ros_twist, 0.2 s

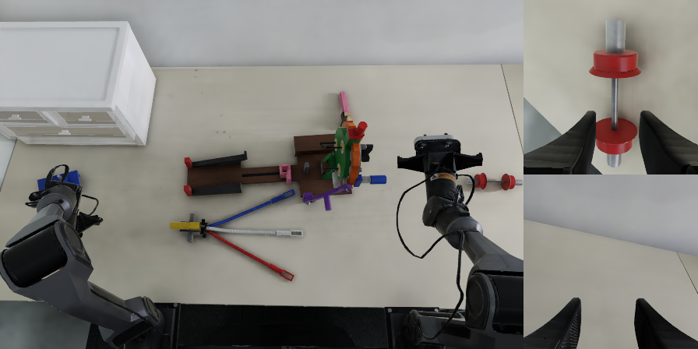R 398 -347 177, 90 -19 -38, -8 -96 28, 36. L 180 534 65, -24 43 -87, 43 -76 -49, 28. Camera -11 4 989, 37 5 -93, 2 -100 -4

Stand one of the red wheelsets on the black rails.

right_twist: {linear: {x: 0.004, y: 0.000, z: 0.013}, angular: {x: 0.55, y: -0.09, z: -0.30}}
right_gripper: {position: 0.037}
left_twist: {linear: {x: -0.003, y: 0.000, z: 0.000}, angular: {x: 0.02, y: -0.01, z: 0.00}}
left_gripper: {position: 0.028}
